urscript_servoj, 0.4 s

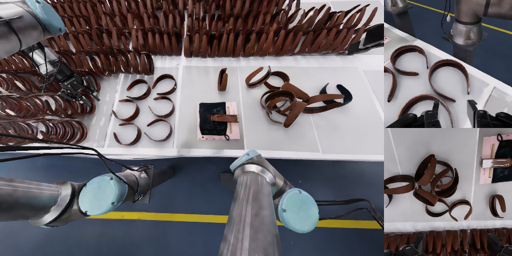R joints 45 -126 110 -95 -71 -41, 374 -368 431, 48 -1 -88, 1 100 0, 87. L joints 110 -72 95 -73 -105 -14, 355 498 172, -49 -45 -75, -65 76 -3, 42. Camera 107 6 644, 29 5 -95, 7 -100 -3
servoj([0.7771, -2.2070, 1.9283, -1.6628, -1.2349, -0.7202]) # right
rq_move(1) # right
servoj([1.9180, -1.2634, 1.6630, -1.2784, -1.8280, -0.2518]) # left
rq_move(134) # left

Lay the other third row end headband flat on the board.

servoj([1.9177, -1.2639, 1.6591, -1.2755, -1.8283, -0.2520]) # left
